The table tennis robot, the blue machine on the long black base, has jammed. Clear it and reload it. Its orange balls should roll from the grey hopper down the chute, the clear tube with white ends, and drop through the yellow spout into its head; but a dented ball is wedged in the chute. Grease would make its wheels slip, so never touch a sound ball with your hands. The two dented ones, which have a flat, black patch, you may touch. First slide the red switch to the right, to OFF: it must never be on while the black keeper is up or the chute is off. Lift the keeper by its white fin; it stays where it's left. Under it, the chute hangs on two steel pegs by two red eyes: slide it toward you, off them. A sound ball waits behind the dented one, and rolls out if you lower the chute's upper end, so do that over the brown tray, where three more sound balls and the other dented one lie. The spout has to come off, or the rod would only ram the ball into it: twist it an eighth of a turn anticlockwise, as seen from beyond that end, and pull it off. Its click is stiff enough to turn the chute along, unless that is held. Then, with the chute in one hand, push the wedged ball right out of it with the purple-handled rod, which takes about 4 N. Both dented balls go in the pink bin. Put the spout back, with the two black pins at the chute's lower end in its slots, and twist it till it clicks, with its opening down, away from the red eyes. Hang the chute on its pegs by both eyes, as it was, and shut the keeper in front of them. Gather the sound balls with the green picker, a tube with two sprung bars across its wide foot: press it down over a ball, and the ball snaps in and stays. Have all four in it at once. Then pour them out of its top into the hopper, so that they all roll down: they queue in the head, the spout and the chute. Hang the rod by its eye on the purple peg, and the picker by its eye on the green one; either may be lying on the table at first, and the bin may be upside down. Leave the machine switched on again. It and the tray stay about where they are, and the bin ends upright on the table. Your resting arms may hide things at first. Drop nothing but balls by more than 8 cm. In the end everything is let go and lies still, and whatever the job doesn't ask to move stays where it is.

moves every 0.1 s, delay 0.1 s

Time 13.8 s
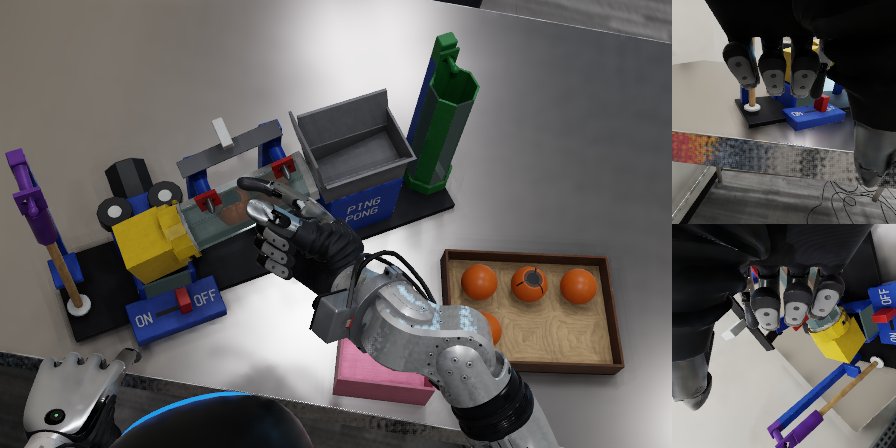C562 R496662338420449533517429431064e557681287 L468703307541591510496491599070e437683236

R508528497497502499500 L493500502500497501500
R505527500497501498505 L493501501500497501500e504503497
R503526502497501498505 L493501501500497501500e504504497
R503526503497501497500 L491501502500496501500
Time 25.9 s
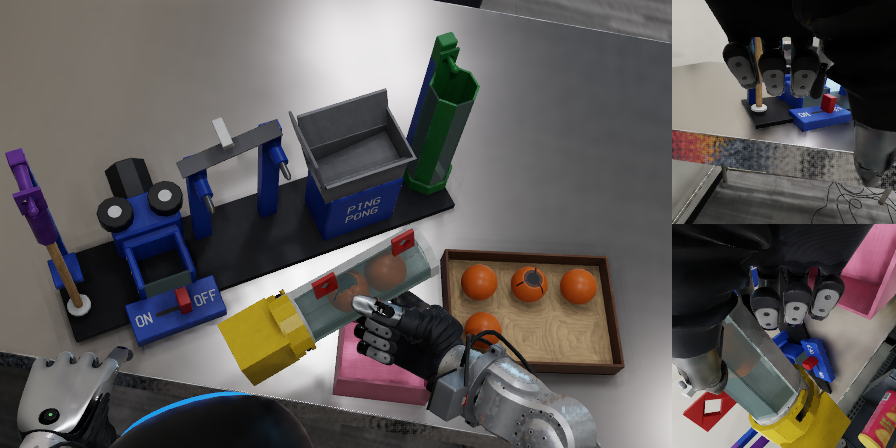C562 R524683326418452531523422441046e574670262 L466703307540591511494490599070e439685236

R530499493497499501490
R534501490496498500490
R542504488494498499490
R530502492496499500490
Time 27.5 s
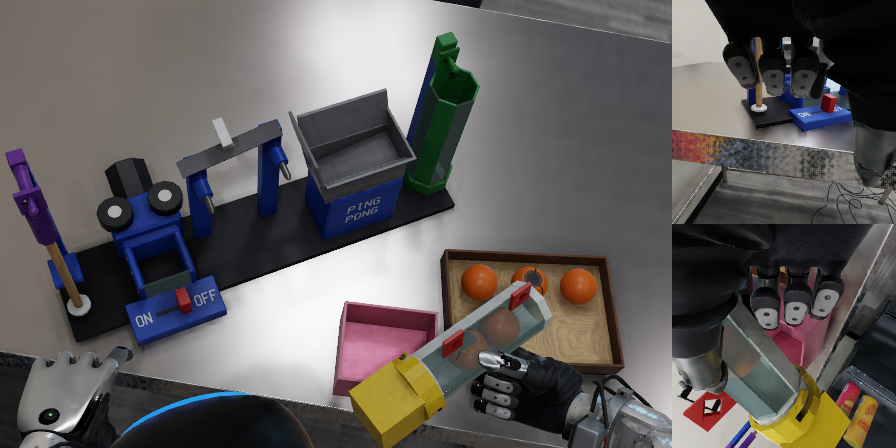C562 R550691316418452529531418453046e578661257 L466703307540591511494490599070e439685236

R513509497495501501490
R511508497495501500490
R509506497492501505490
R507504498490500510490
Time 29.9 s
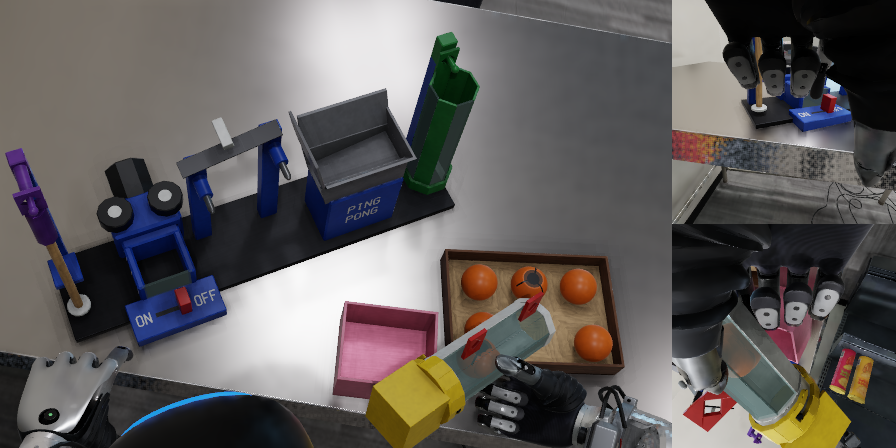C562 R552693315428442539548419468046e578663262 L466703307540591511494490599069e439685236

hold
hold
hold
hold
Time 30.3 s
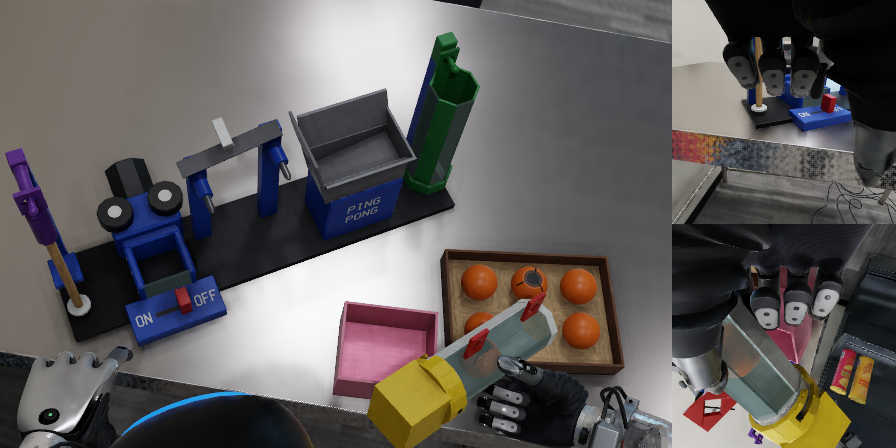C562 R553693315428442539548419468046e578663262 L466703307540591511494490599069e439685236

hold
hold
hold
hold
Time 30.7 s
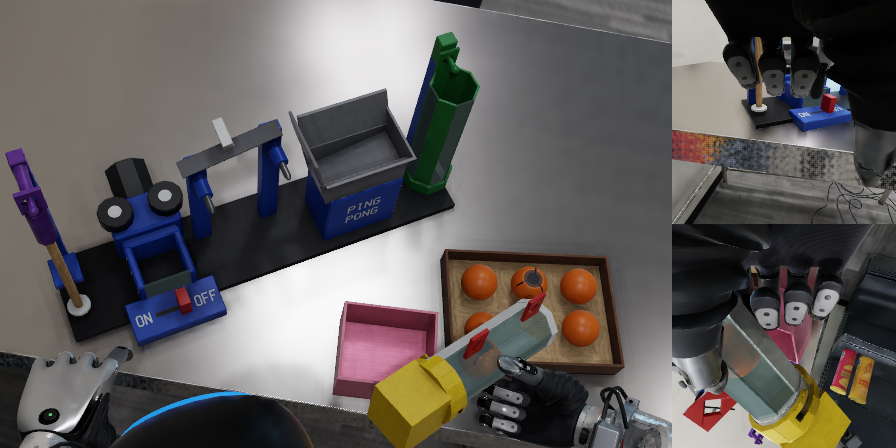C562 R553693315428442539548419468046e578663262 L466703307540591511494490599069e439685236

hold
hold
hold
hold
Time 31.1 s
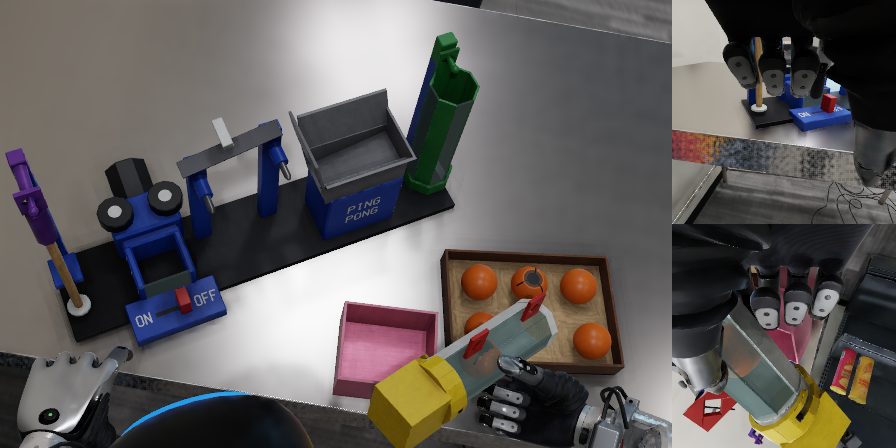C562 R553693315428442539548419468046e578663262 L466703307540591511494490599069e439685236

hold
hold
hold
hold
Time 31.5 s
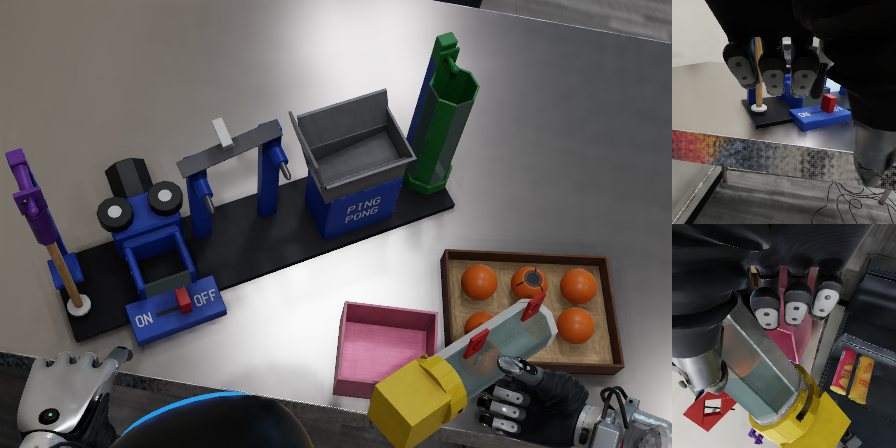C562 R553693315428442539548419468046e578663262 L466703307540591511494490599069e439685236

hold
hold
hold
hold
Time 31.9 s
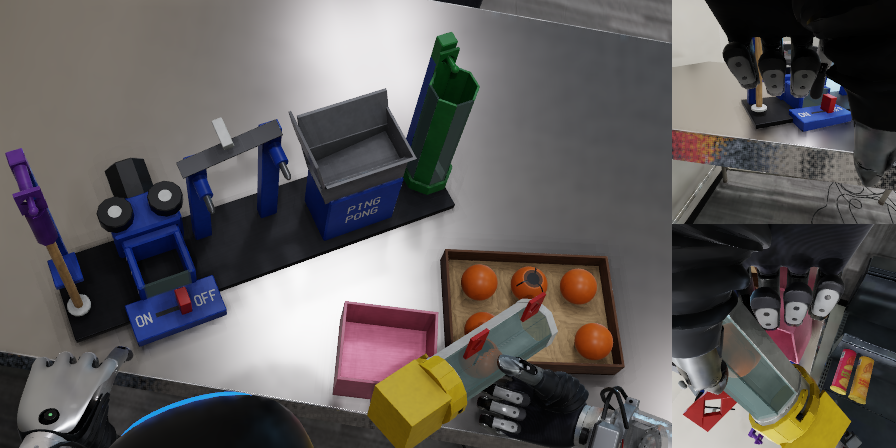C562 R553693315428442539548419468046e578663262 L466703307540591511494490599069e439685236

hold
hold
hold
hold
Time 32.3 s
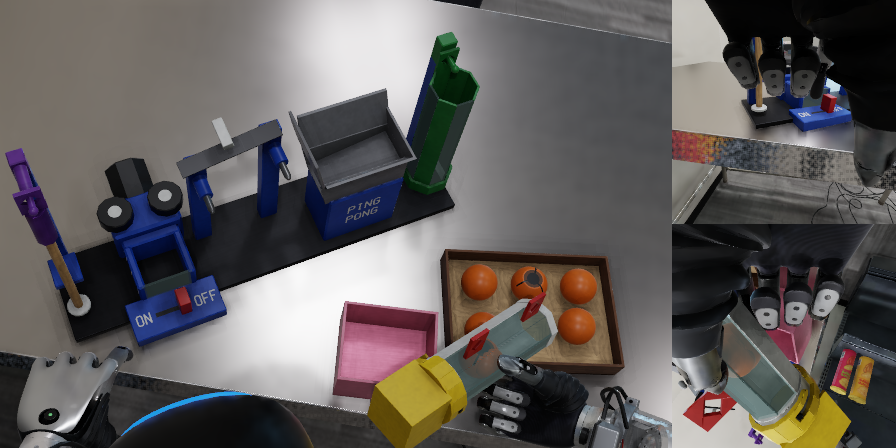C562 R553693315428442539548419468046e578663262 L466703307540591511494490599069e439685236

hold
hold
hold
hold
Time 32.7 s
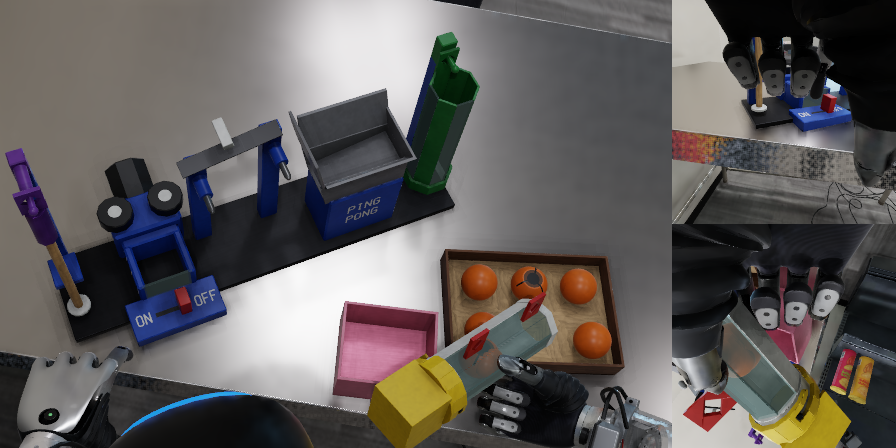C562 R553693315428442539548419468046e578663261 L466703307540591511494490599069e439685236

hold
R490483505504504498490 L503487506501500494500
R480466509508508495490 L506475511502499488500
R470456514514510494490 L510467514503499483500
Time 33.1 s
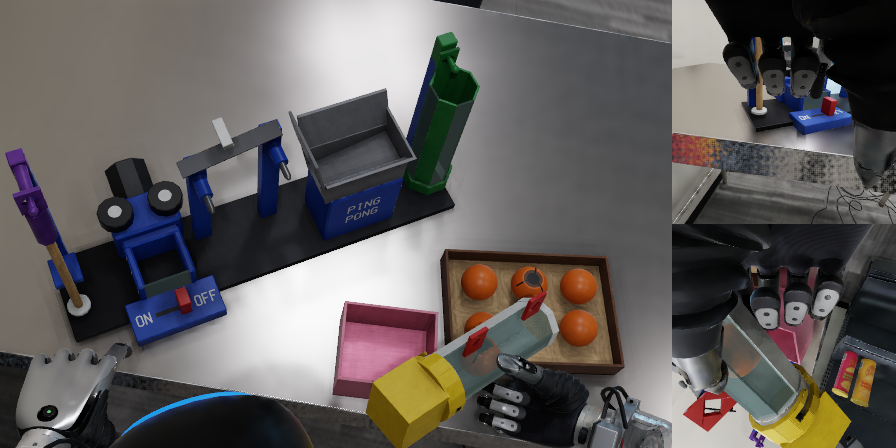C562 R551689316428444541543417464046e578662259 L467699309544589513493489599069e439686238

R466458517515511494490 L512467514503499483500
R466470518516511493490 L513470515503499483500
R467482517515512492490 L515472515503499483500
R467494517516513492490 L518478515502499483500
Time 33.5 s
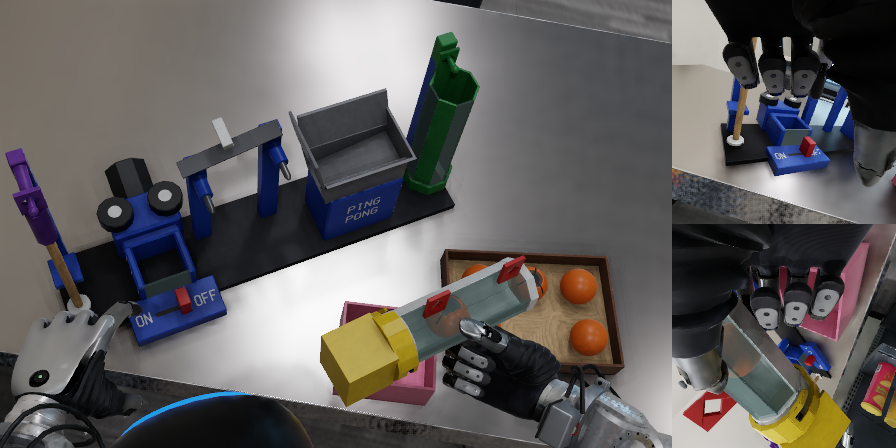C562 R539679322428444541530422445046e575665253 L471687315561577519489485598069e442688246

R466501516516512492490 L519483516502498483500
R468507514514511491490 L521490516501499484500e522510519
R472507511512510492490 L521494514501499487500e522509515
R476506509510508493490 L518495512502500490500
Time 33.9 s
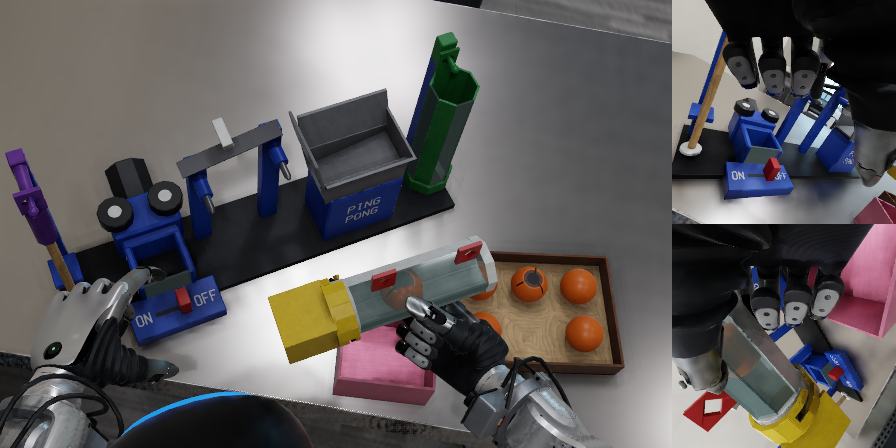C562 R529680327430442542516430430046e570673253 L479682320575563521484486598069e447691253

R484503505507505495490 L510497508502499495500
R486501504506503496490 L509498506501500496500
R487500504506503497490 L511497506501500496500
R486499504506504498490 L511497507502500495500
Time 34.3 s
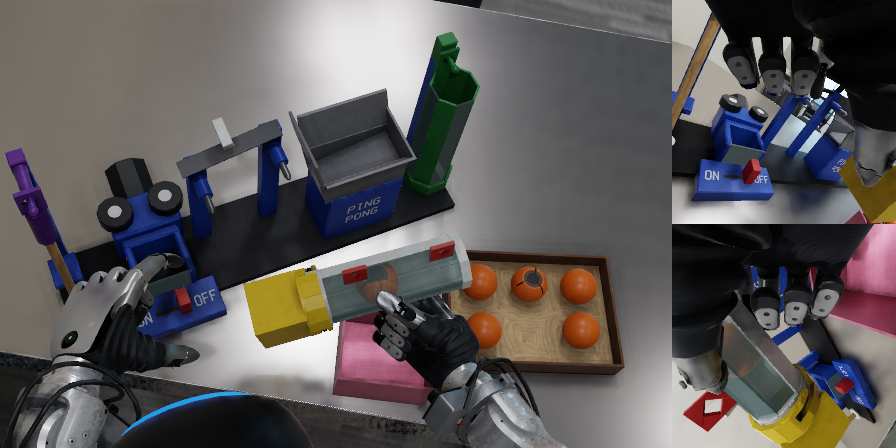C562 R525682329429443542509434426046e566678254 L482681323578557523481486597069e451692255

R487499503506503498490 L510497506502500496500
R487499503506503498490 L509497505502501496500
R487498503506502498490 L511497504501502496500
R488499503505503498490 L511497504501502496500
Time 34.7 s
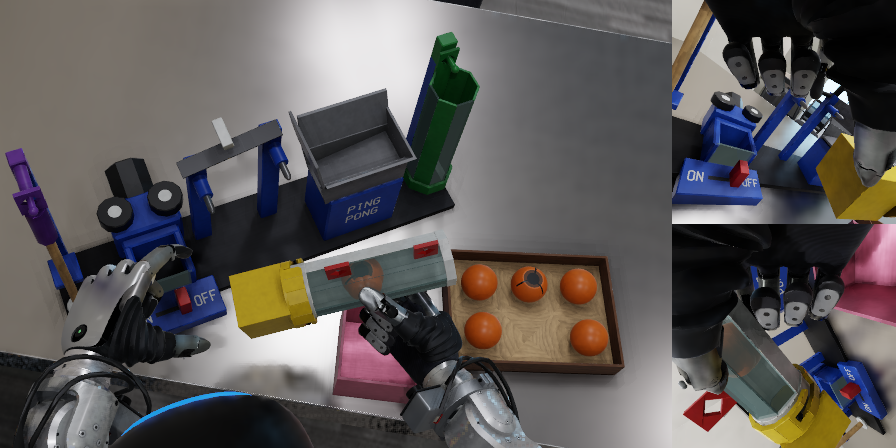C562 R522683331429443542504437422046e563681255 L483680325580554526479485597069e454692256

R490499502504502498490 L511497504501502497500
R492497501504501499490 L509498502
R494496500503500500490 L507498500
R495495500 L506498500
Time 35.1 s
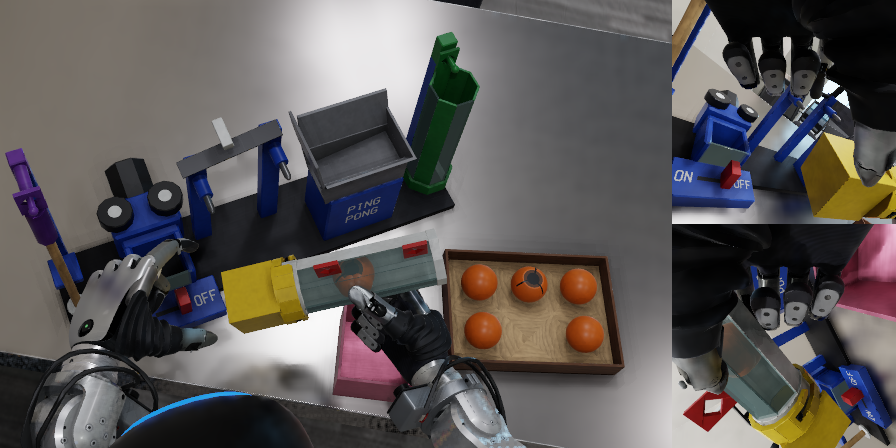C562 R521684331429444543501438421046e562682255 L484680326581552526479485597069e455693257

R495495500 L506498500
R495495500 L506498500
R495496499 L506498499
R495496499 L506498499
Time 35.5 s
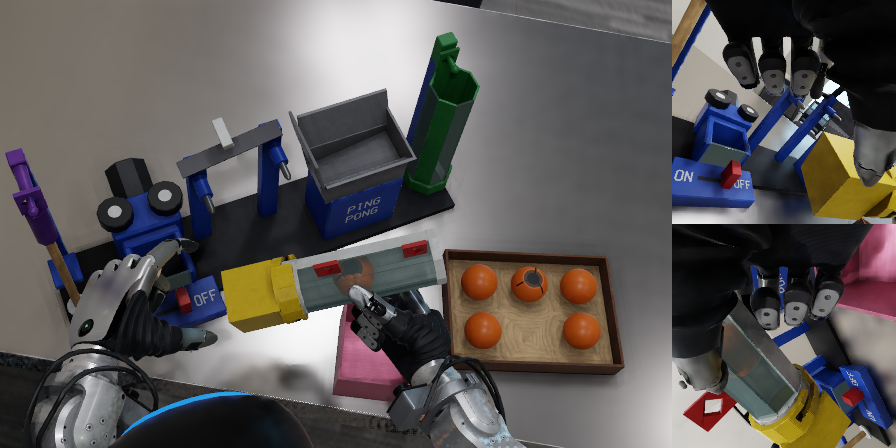C562 R520684331429443542502439421046e562682255 L484680326581552526478485597069e455693257

R496496499 L506498500
R497496500 L506498500
R497496500 L505498499
R496496499 L506498499
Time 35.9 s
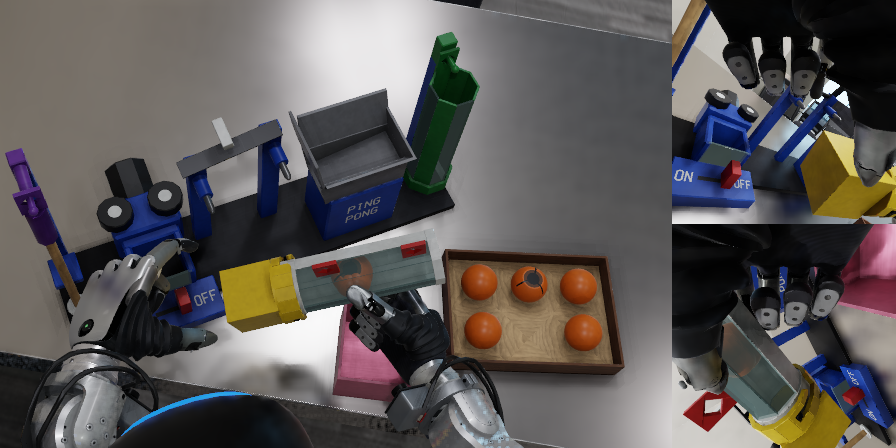C562 R520684331429443542502439421046e561682255 L484680326581552526478485597069e455693257

R497496499 L506497499
R497496499 L506497499
R497496499 L506498499
R497496499 L506498499
R497496499 L506498499
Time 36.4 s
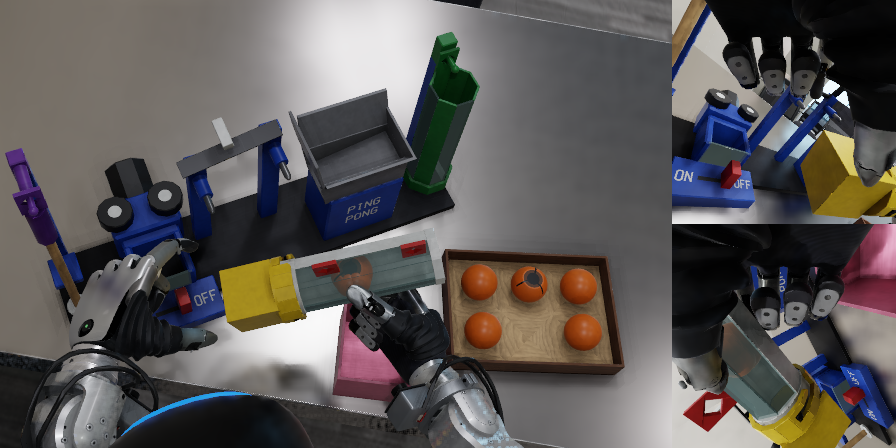C562 R520683331429443542502439421046e561682255 L484680326581552526478485597069e455693257

R497497500 L506498499
R498499500 L506498499
L505498500
L504498500
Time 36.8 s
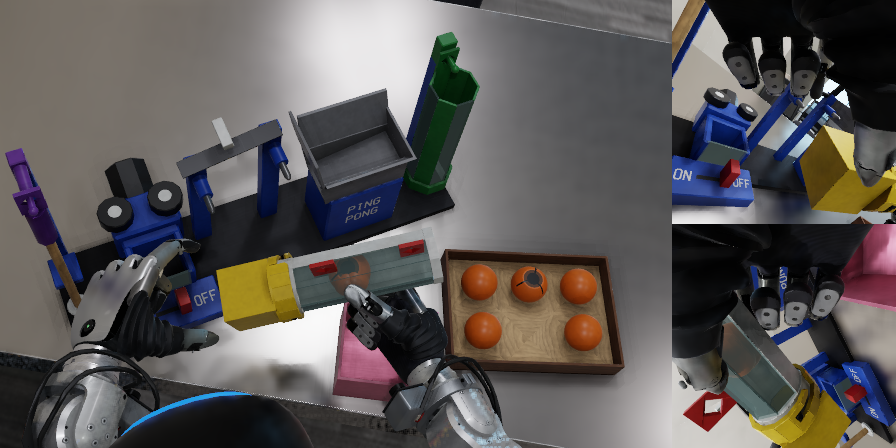C562 R520683331429443541502440420046e561682255 L485680326582552526479486597069e455693257

L504498500
L504498500
L504498500
L504498500
L503499500
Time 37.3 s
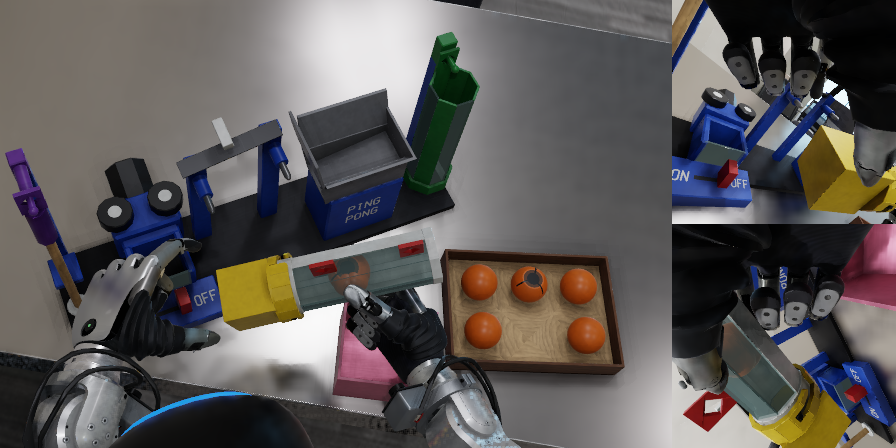C562 R519683331429443541502440420046e561682255 L485680326582552525479485597069e455693257

L502499500
L502499500
L502499500
L502499500
